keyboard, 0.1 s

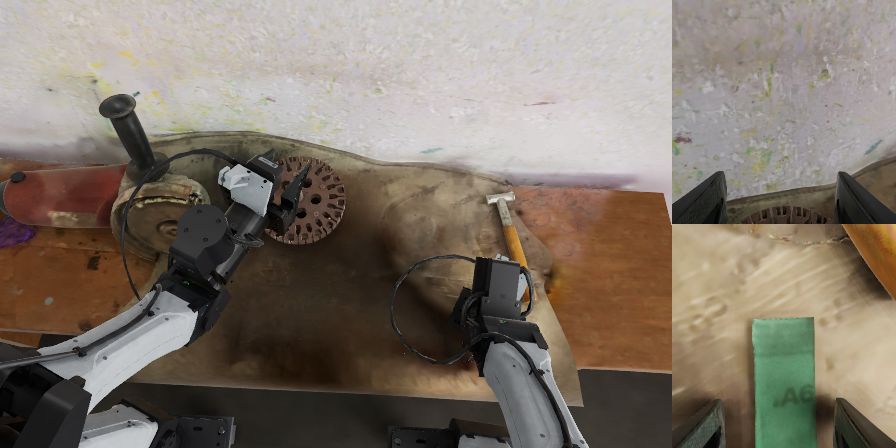R 254 799 171, 26 91 33, 87 -8 -48, 55. L -75 602 350, 49 6 87, 87 5 -49, 55. Camera 822, 0 92 39, 100 0 0

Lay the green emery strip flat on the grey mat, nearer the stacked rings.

-
